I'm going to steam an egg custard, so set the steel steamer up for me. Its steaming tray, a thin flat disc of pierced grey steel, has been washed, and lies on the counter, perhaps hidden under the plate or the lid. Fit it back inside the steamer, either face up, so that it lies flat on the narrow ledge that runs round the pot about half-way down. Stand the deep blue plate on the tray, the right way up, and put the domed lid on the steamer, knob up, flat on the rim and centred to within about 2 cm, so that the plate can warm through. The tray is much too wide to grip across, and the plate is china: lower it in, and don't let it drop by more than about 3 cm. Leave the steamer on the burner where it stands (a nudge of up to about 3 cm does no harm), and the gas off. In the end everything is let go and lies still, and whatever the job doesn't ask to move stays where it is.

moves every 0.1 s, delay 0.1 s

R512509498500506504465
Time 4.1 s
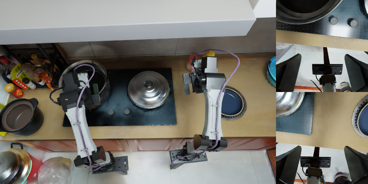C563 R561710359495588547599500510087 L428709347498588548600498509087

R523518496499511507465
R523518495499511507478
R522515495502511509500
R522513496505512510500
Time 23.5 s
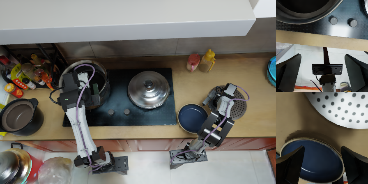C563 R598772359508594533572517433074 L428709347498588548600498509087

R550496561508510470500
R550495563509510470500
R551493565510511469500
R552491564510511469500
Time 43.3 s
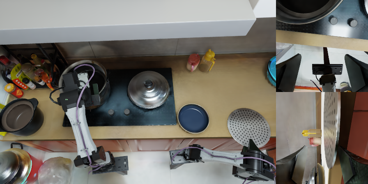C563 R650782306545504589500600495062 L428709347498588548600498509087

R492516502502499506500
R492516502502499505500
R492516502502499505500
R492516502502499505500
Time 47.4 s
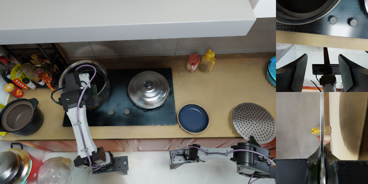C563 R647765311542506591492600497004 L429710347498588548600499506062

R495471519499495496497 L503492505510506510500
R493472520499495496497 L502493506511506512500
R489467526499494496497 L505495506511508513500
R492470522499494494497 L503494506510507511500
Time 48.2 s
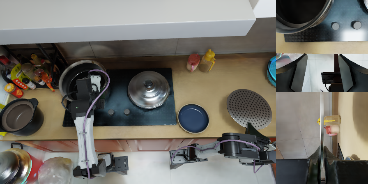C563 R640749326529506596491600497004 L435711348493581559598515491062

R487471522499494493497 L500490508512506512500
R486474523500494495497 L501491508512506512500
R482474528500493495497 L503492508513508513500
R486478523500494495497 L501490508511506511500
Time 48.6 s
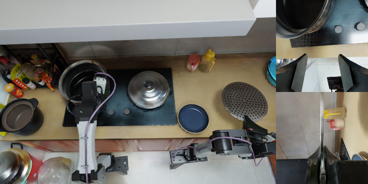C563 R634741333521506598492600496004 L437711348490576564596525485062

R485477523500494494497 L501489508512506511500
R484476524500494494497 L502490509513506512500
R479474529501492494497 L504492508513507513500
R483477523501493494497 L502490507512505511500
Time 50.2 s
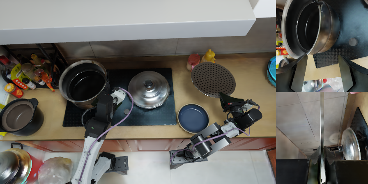C563 R600726363481507598488599490004 L445712351491552585571563469062

R481466520507493489497 L505485506513505509500
R480467521507493490497 L506485506514505509500
R472466524507491490497 L509487505514507510500
R478467520507493490497 L506486505513505508500
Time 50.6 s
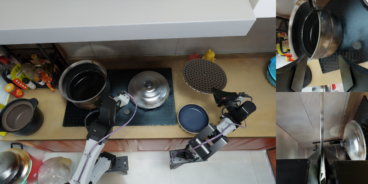C563 R590723368470507595489599489004 L448713352494546588562571467062

R478466519508493489497 L506484506513504508500
R477467519509493490497 L507484506514505509500
R470466522509491490497 L510486505514506510500
R477468518510493490497 L507486504513505508500
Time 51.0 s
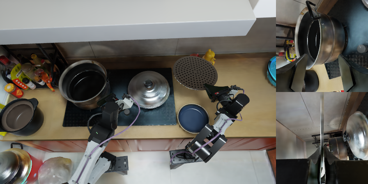C563 R580720373460508591490599487004 L451713353497540592553579468062

R476467517510493491497 L507484504513505507500
R474467518511493491497 L508484504514505507500
R467466521511491491497 L511485504515506509500
R474467517512493491497 L508486503513505507500
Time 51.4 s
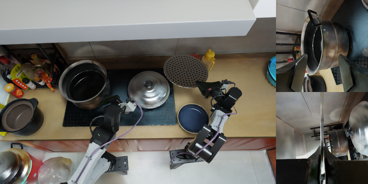C563 R569718377449508586491599486004 L454713354501534594543585469062

R476469516512493492497 L508484503513505507500
R474471517512493493497 L508483503514505507500
R466470520512491493497 L512484503515507508500
R473472518512493494497 L509485502513505506500
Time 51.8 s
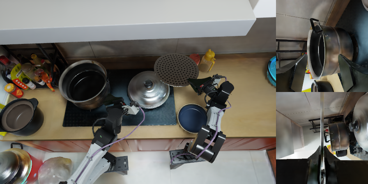C563 R557716380440508580494599486004 L457713355506527596532590472062

R475475518511494495497 L510484502513505506500
R474478518511494496497 L511483502514506506500
R466477520511492495497 L513485502515507507500
R473476518512493495497 L510485501513506506500
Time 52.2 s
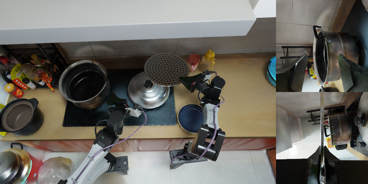C563 R545714382431508572496599485004 L461713355510522597522595476062

R473475516513494496497 L513483501513507506500
R471477516513494496497 L515482501514508506500
R463478516513492497497 L517485501514509507500
R470476515514493497497 L515486500513508505500
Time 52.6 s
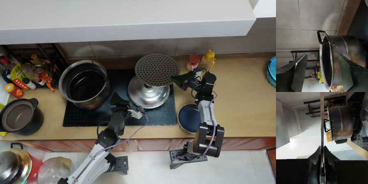C563 R534714383424508564497599484004 L463713356514516598512598482062

R471475514515494498497 L516484500513509505500
R469475514516494498497 L518484500514510506500
R464474513516493498497 L520485500513511506500
R468473512517493499497 L519487499512510505500
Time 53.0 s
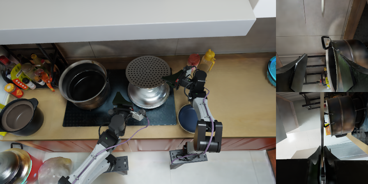C563 R522715383417509556499598482004 L467713357520511597503599488062

R475472512518495499497 L514486499510507502500
R480473513518497500497 L510488499508505501500
R481473512518498500497 L508490499506504499500
R483472512518498500497 L507492499505503499500
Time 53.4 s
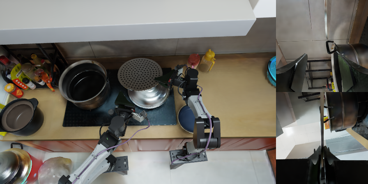C563 R513716382413510548501598481004 L469711357524507597498600494062

R486471512518499500497 L506493499504503499500
R489470513519499501497 L505494499503502499500
R490472513518500501497 L503495500502501499500
R490473513518500501497 L502498500
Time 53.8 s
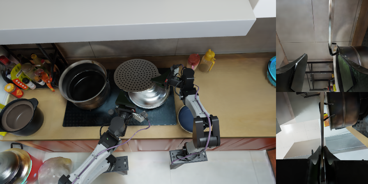C563 R509715382411510545501598482004 L471709357526503596498600497062

R490472513518500501497
R490471513518500501497
R493470514519500501497
R496471514518501501497
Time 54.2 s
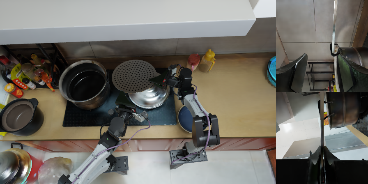C563 R506716381410510543502598481004 L471709357527502596499600498062

R498472514518501502497
R499472513518501502497
R499472513518501501497
R499472512518501501497
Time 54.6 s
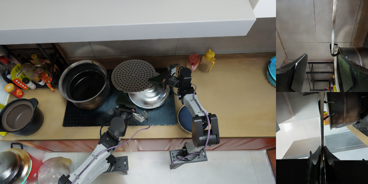C563 R505715382410509543502598482004 L471709357527502596499600498062

R499474510517501501497
R499478507516501501497
R499485504512501501497
R499490502509501501497
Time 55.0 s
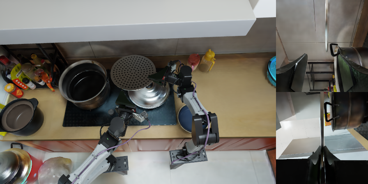C563 R505711384410505544501599490004 L471709357527502596499600498062

R499492501507501500497
R500495501505501500497
R501498501
hold
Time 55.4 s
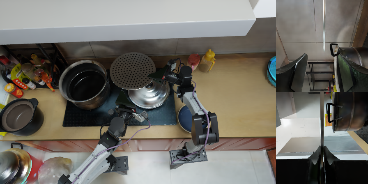C563 R505709384410502544500600496004 L471709357527502596499600498062

hold
hold
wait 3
L503501513
L507502523
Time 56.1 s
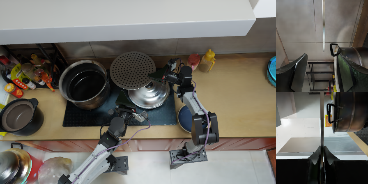C563 R505709384411501545500600498004 L471709357527502596499600498062

L509500529
L506488521504501497500
L504474516508502494500
L503462515511501492500
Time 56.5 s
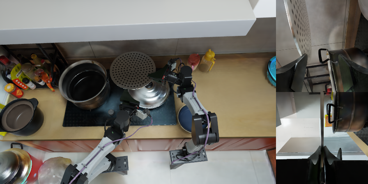C563 R505709385411501545500600498004 L474719364526514596492599488062

L504465517510501492500
R500501498 L505465516510501492500
R500501498 L503464511511501492500
R499501498 L503463511511501492500
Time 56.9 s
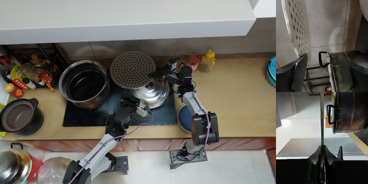C563 R505709385411501546500600497004 L475720368526514596492599488062

R500501498 L503462512511501492500
R500501498 L503462513511501492500
R499501498 L503461513512501492500
R499501498 L502460512512501492500
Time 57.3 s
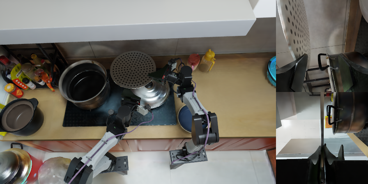C563 R505709385411501546500600497004 L475721370526515595492599487061

R499501498 L502459509512501492500
R499501498 L501458507512501492500
R499501498 L501458506512501492500
R499501498 L501458506512501492500
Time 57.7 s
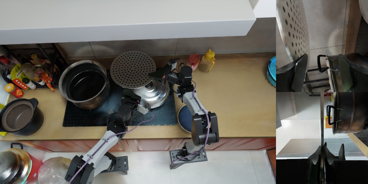C563 R505709385411501546500600498004 L476721371526515595492599487061

R499501498 L501458506512501492500
R499501498 L501458506512500492500
R499501497 L500460505512500492500
R498502497 L500463503511500493500
R498502496502498498497 L499466501511500494500
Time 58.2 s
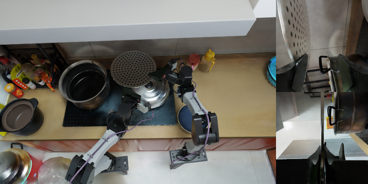C563 R506708386412501547498600495004 L476719372527514595493599487060

R498502496503498498496 L499469501510500494500
R498503496502498498496 L499472500510500495500
R498504496502498498496 L499475500509500495500
R498505497502498498496 L499476500509500496500
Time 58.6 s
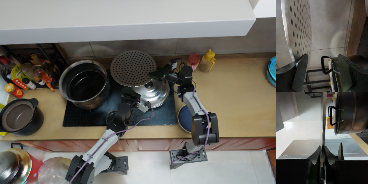C563 R506707386412501547498600495005 L476717373527512595495599489060

R498506497502498498496 L499477499508499496500
R498506497501498498496 L499479499507499496500
R498507497501498498496 L499481499507499497500
R498508497501498498495 L499482499506499497500
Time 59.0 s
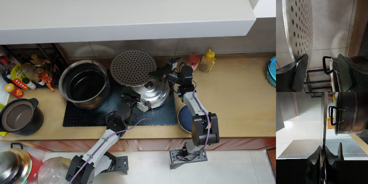C563 R506706386412500547498600496005 L476716373528510596495599491060

R498509498500498498495 L499483499506499497500
R498510498500498498495 L500484499505500497500
R498510498500498498495 L500484499505500497500
R498511498500498498495 L500485499505500497500
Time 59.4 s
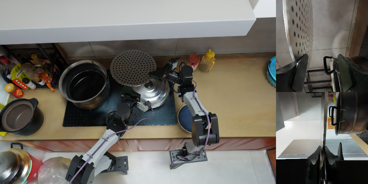C563 R506706386412500547498600497005 L476715373528509596496600492060

R498511498500498498495 L500487499505500497500
R498511498500498498495 L499488499505500497500
R498511498500498498495 L499488499504500497500
R498511498500498498495 L499489499504500497500
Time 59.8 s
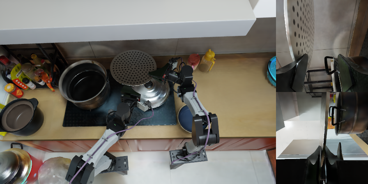C563 R506706385412500547498600497006 L476714373528509596496600492060

R498512498500498498495 L500489499504500497500
R498512498499498498494 L500490499504500497500
R498513498499498498494 L499490500504500497500
R498513499499498498494 L499490500504500497500
R498513499499498498494 L499491500504500497500
R498513499499498498494 L500491500504500497500
R498513499499498498494 L500492500503500498500
R498513499499498498494 L500492500503500498500
R498513499499498498494 L500492500504500497500
R498514499499498498494 L500492500503500498500
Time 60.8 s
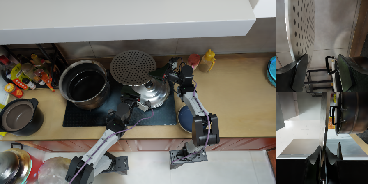C563 R506705385412499547498600497007 L476713373528508596496600493060

R498514499499498498494 L500492500503500498500
R498513499499498498494 L500492500503500497500
R498513499499498498494 L500492500503500498500
R498513499499498498494 L500492500503500498500
R498514499499498498494 L500498499503500498500
R498513499499498498494 L500504498503500498500
R498513499499498498494 L499511497503500498500
R499513499 L498518495503499498500
R499513500 L496526491
R499513500 L494532489
R500513502 L492534485
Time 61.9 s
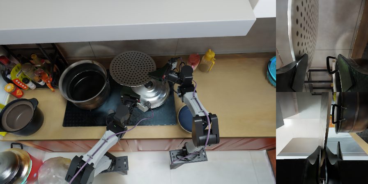C563 R505705384411499545499600499007 L476713372529502596499600498060

R501512504 L491535483497498502500
R502511507496503500493 L490534480496498503500
R503511509496504500493 L490533479495498503500
R503509510496505500494 L490528479494498504500
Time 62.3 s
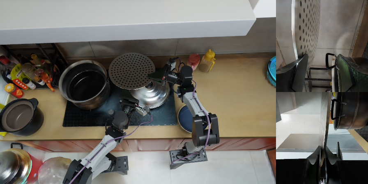C563 R504706382409500541500600500007 L475714366529497596501600502060

R503508510497505500494 L492523480493498504500
R503507510497505500494 L494515485493498504500
R503506510498505500493 L496508489493498505500
R503498507496504502500 L500519499488499509500
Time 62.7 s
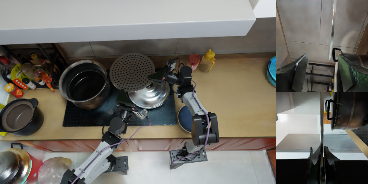C563 R504712383409503542503600499004 L471703359527485595509599513061

R503476503500503505500 L508550510477500517500
R501467499504501505500 L515579518471500522500
R500467497504500505496 L516593520468500523500
R500468496504500505496 L517601521467500524500
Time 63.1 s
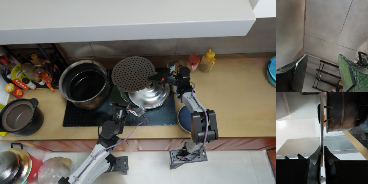C563 R504717385411507544505600493004 L468685355524470592518595526061

R500470496504500505496 L517602521467500524500
R500476497504500504496 L517600521468500523500
R500487499502499502496 L517599520468500523500
L515594517470500521500
